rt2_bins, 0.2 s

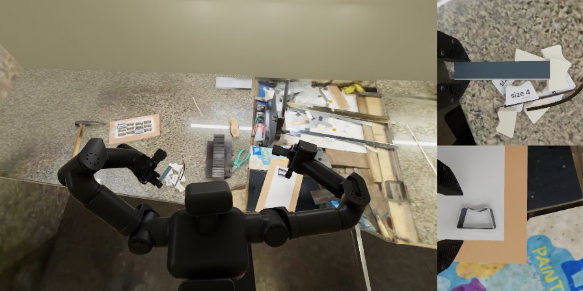R 352 -430 67, 0 0 -100, 92 -40 0, 62. L 297 293 83, -1 -1 -100, -55 -84 1, 25. Camera -127 -50 1289, 48 0 -88, -3 -100 -2

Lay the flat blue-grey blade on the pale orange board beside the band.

0 128 128 128 128 128 128 101 128 128 136 128 128 128 255
